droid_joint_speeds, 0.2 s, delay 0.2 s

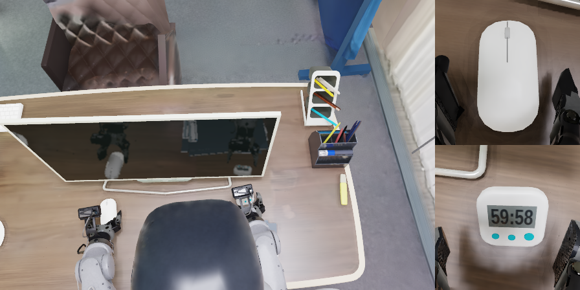R joints -107 -96 82 -111 -101 -3 37, 385 -137 44, 76 12 -64, 16 -99 0, 102. L joints 108 -94 -109 -105 86 -12 -24, 363 365 27, 80 11 -59, 14 -99 0, 88. Camera 74 -37 1248, 41 -1 -91, -6 -100 -1

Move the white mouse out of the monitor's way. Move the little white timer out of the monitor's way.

[0.07, 0.11, -0.06, 0.13, 0.11, 0.14, -0.04, 0.49, 0.00, -0.01, 0.00, 0.00, -0.01, 0.00, 0.00, 0.61]
